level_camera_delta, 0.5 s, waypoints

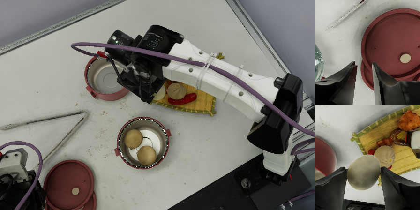R -2 643 229, -10 98 17, 57 -8 82, 50. L -313 694 -52, -8 90 42, 98 -1 20, 24. Camera 775, 1 96 27, 100 -1 0

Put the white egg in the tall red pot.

R500462450503450492493 L500500500500500500499
